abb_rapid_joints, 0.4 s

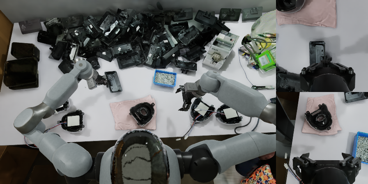R joints -119 -22 61 117 40 -20 -49, 336 -231 149, -1 37 -93, 100 3 0, 102. L joints 16 -38 34 -89 28 -39 63, 501 180 53, 8 -33 -94, -24 91 -34, 2. Camera 0 0 1283, 34 -1 -94, -4 -100 -1
T_ROB_R: MoveAbsJ [-119.1,-22.2,61.4,116.7,39.7,-20.3,-49.2], vmax, fine, tool0;
T_ROB_R: g_MoveTo 101.8;
T_ROB_L: MoveAbsJ [16.1,-37.9,34.1,-89.4,27.6,-38.5,63.4], vmax, fine, tool0;
T_ROB_L: g_MoveTo 1.8;

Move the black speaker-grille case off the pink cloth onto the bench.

T_ROB_L: MoveAbsJ [14.2,-37.6,38.1,-88.8,28.2,-37.9,60.3], vmax, fine, tool0;
T_ROB_L: g_MoveTo 0.0;
